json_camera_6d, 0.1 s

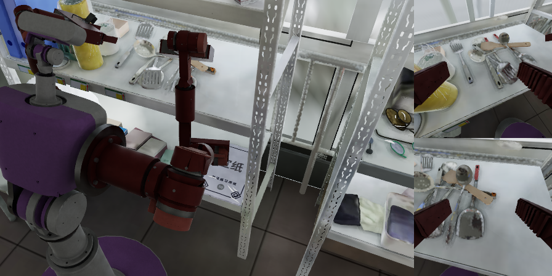R -43 -289 1297, 18 -7 98, 97 15 -16, 92. L -360 -367 1289, 55 -4 83, 72 53 -45, 92. Base. Head 0 46. Camera 867, 0 -70 -71
{"right": {"position": [-0.043, -0.289, 1.297], "rotation": [0.140, -0.986, -0.094, 0.974, 0.154, -0.165], "gripper": 0.092}, "left": {"position": [-0.360, -0.367, 1.289], "rotation": [0.429, -0.844, -0.322, 0.716, 0.535, -0.449], "gripper": 0.092}, "base": [0.000, 0.000, 0.000], "head": [0.000, 0.797]}

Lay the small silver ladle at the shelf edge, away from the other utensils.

{"right": {"position": [-0.058, -0.305, 1.334], "rotation": [0.178, -0.973, -0.148, 0.958, 0.206, -0.200], "gripper": 0.092}, "left": {"position": [-0.360, -0.367, 1.289], "rotation": [0.428, -0.844, -0.322, 0.716, 0.534, -0.450], "gripper": 0.092}, "base": [0.000, 0.000, 0.000], "head": [0.000, 0.796]}
